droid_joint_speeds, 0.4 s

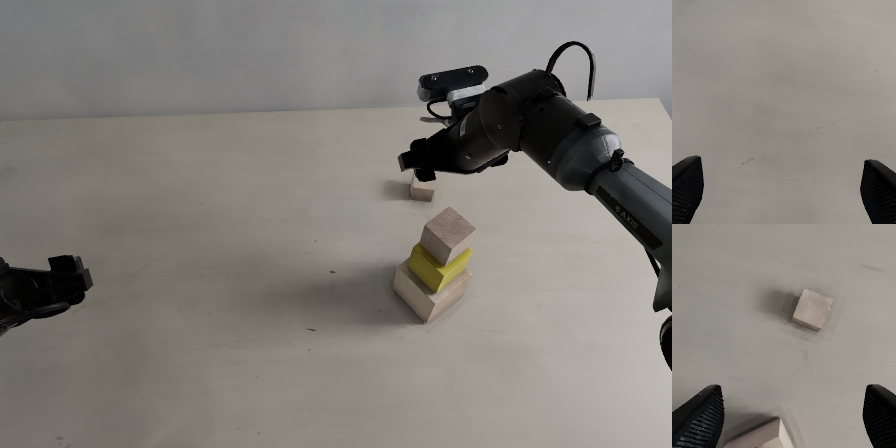R joints 23 104 -87 -5 52 10, 428 -156 206, 43 9 -90, 22 -98 0, 75. L joints 9 56 -33 0 29 1, 261 356 218, 68 14 -71, 21 -98 0, 86. Camera 5 9 726, 53 -2 -85, -3 -100 0

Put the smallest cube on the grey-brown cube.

[0.01, 0.77, -0.41, -0.35, -0.10, 0.91, 0.30, 0.00, 0.00, 0.00, 0.00, 0.00, 0.00, 0.14]
